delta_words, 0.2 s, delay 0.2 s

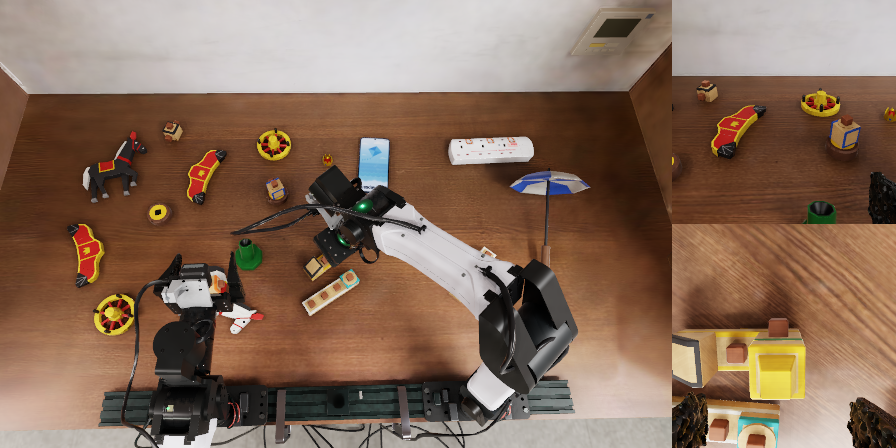R 19 760 287, -16 97 20, 79 0 61, 62. L -226 695 226, -5 13 99, 100 3 5, 94. Camera 860, 1 92 39, 100 -1 0

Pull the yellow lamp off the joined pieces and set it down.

R left 2 up 1 near 1 ccw 1 open 1 L tipaway 0
